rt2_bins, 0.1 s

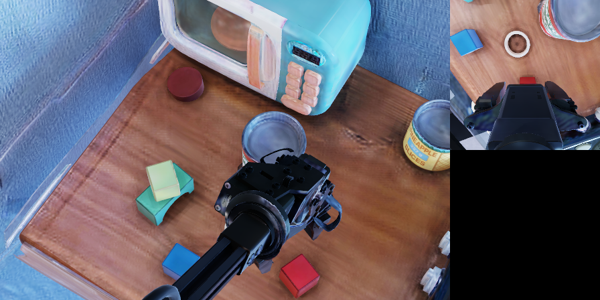R 337 0 76, 2 1 -100, 92 -38 2, 51. Camera 94 -88 781, 37 24 -89, 55 -84 0

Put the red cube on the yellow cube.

0 128 125 127 128 127 129 2
